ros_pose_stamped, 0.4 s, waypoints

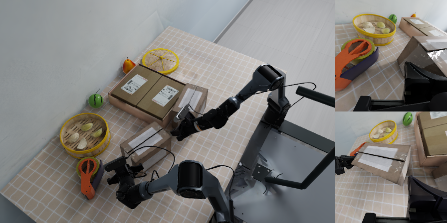R 334 93 114, 69 24 -68, 9 -96 -26, 0. L 433 321 94, 61 -58 -54, -58 -79 21, 0. Camera 1 692 1140, 32 -53 -79, -85 -52 0
right_pose: {position: {x: 0.3340, y: 0.0929, z: 0.1141}, orientation: {x: -0.916, y: 0.009, z: -0.377, w: 0.137}}
right_gripper: {position: 0.0000}
left_pose: {position: {x: 0.4329, y: 0.3210, z: 0.0943}, orientation: {x: 0.848, y: -0.224, z: 0.420, w: 0.233}}
left_gripper: {position: 0.0000}

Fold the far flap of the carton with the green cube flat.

right_pose: {position: {x: 0.3493, y: 0.0874, z: 0.1011}, orientation: {x: -0.910, y: 0.032, z: -0.399, w: 0.103}}
